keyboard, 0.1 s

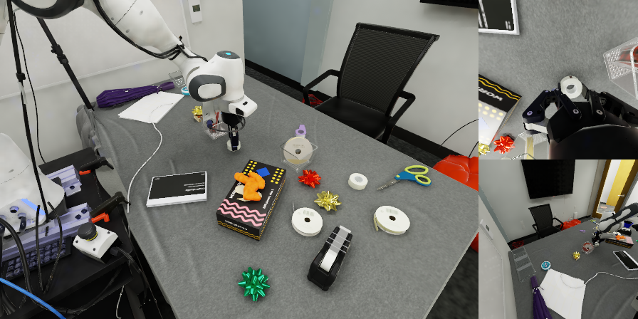R -53 583 720, -2 100 1, -12 -1 99, 53. Camera 611, -4 68 73, 100 5 0

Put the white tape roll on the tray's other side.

> f1 x40
